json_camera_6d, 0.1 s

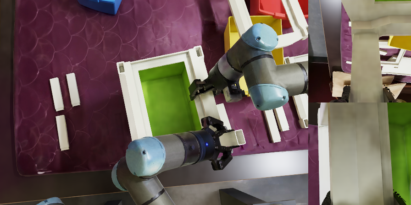R 155 -20 875, -32 43 84, -92 6 -38, 67. L 212 100 720, 77 -4 63, -21 -96 19, 39. Camera 1229, 0 -19 -98
{"right": {"position": [0.155, -0.020, 0.875], "rotation": [0.212, 0.902, -0.377, -0.922, 0.057, -0.382], "gripper": 0.067}, "left": {"position": [0.212, 0.100, 0.720], "rotation": [-0.599, 0.278, 0.751, -0.206, -0.960, 0.191], "gripper": 0.039}}

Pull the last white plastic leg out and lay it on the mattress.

{"right": {"position": [0.155, -0.020, 0.875], "rotation": [0.212, 0.902, -0.377, -0.922, 0.057, -0.383], "gripper": 0.040}, "left": {"position": [0.212, 0.100, 0.720], "rotation": [-0.598, 0.279, 0.751, -0.207, -0.959, 0.192], "gripper": 0.024}}
